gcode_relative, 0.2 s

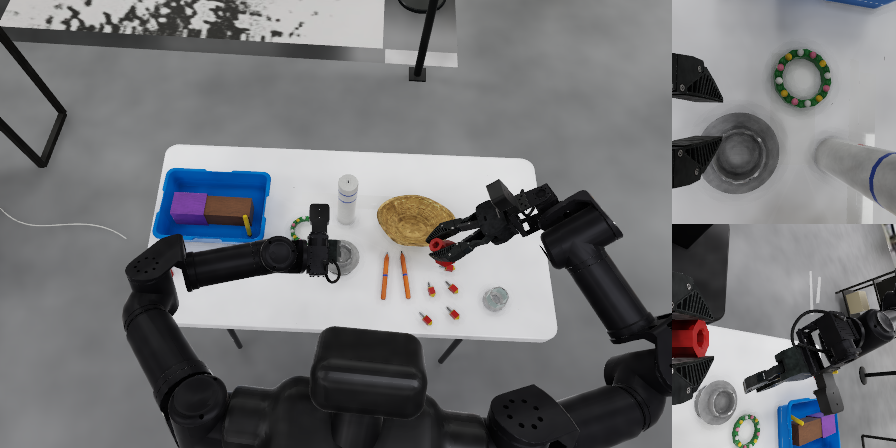R 407 -162 335, -23 76 -61, 97 17 -15, 33. L 448 93 119, 29 2 -96, 7 -100 0, 33. Camera -26 35 1298, 44 3 -90, 9 -100 1

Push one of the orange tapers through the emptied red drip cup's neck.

T1 G91 G1 X-1.1 Y-0.2 Z-1.3 A-0.1 B0.1 C0.0 S18.3
T2 G91 G1 X-7.9 Y-18.3 Z-4.7 A0.1 B0.3 C-1.2 S34.3
